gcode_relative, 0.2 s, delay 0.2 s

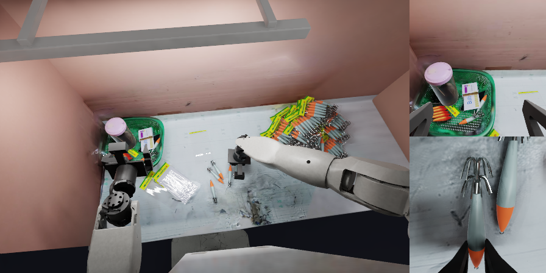R 474 -141 32, -1 0 -100, 17 99 0, 16. L 436 258 370, 92 4 -39, 4 -100 -2, 90. Base. Head -6 66. Camera 167 52 977, 44 -5 -90, -8 -100 1

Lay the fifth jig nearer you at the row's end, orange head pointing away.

T1 G91 G1 X0.7 Y-1.0 Z2.4 A0.0 B0.0 C0.0 S0.0
T2 G91 G1 X0.0 Y0.0 Z0.0 A0.0 B0.0 C0.0 S89.4
